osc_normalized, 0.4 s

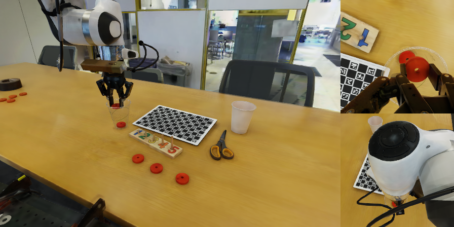R 564 100 105, -4 2 -100, -18 98 2, 37. Camera -3 -359 407, 83 34 -44, 38 -92 0

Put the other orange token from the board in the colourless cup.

[-0.003, 0.000, -0.056, 0.003, 0.004, -0.001, 1.00]
